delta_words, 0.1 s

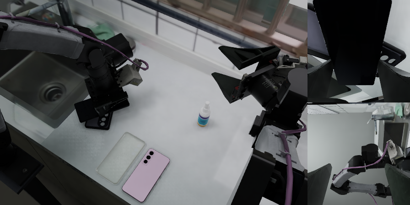R 162 506 470, -47 0 88, -1 100 -1, 87. L -168 740 515, 10 99 4, 38 0 -92, 70. Camera 769, 0 82 57, 100 0 0

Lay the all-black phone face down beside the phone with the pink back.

R right 0 tipaway 0 close 1 L right 8 up 47 near 2 tipaway 2 ccw 1 tipright 6 close 40
